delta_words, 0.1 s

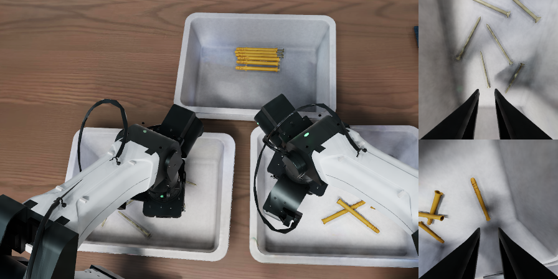R 88 808 258, 0 98 18, -88 -8 46, 29. L -153 812 214, -8 100 -2, 4 2 100, 25. Camera 873, -9 92 38, 100 10 0

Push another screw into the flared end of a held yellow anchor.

R left 1 down 3 near 10 tipnear 1 ccw 1 open 1 L right 0
